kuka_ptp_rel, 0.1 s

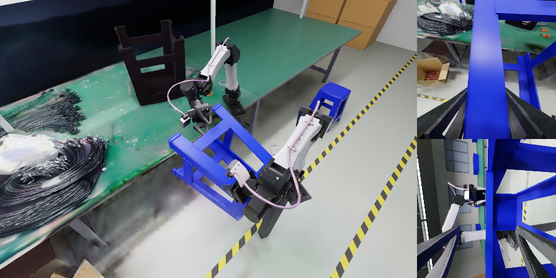R joints 37 105 81 0 -53 66, 318 95 292, -3 97 -25, 9 -25 -96, 89. L joints 29 92 71 -68 58 85, 315 321 221, 42 -74 -53, -85 -52 6, 51. Camera 520 689 895, -23 -65 -73, -94 34 -1

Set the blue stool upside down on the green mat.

R: PTP_REL {A1 0.68, A2 0.31, A3 0.15, A4 0.65, A5 0.80, A6 0.60}
R: GRIP(89.3)
L: GRIP(11.9)
